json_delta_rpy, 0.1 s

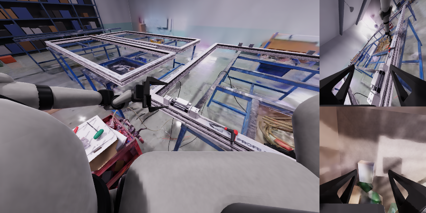R 182 -578 67, -7 19 -98, 85 -50 -16, 79. L 352 37 430, 0 -100 0, -71 0 -71, 89. Base. Camera 65 61 661, 70 0 -72, 0 -100 0

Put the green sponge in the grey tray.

{"right": {"position": {"x": -5.4, "y": -1.7, "z": -3.6}, "rotation": {"roll": -0.9, "pitch": 0.8, "yaw": -1.3}}, "left": {"grip": 1.00}}
